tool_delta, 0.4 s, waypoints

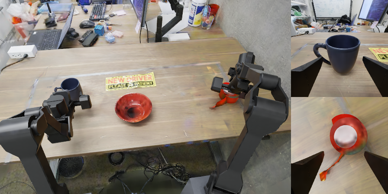R 397 658 575, 14 91 38, 94 0 -35, 86. L -337 644 551, -17 24 96, 98 0 18, 86. Camera 723, 0 76 64, 100 0 0

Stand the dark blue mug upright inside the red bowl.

R500500500500500500499 L501500524500500500501
